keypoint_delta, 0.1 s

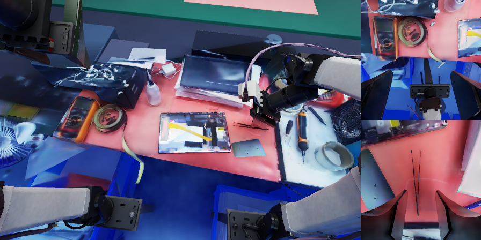R 251 492 267, -48 87 11, 20 -1 98, 42. L -238 229 265, 6 88 46, 99 0 -13, 87. Camera 542, -1 88 47, 100 1 0

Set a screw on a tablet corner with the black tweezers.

R500516499503501509501498501 L500500500
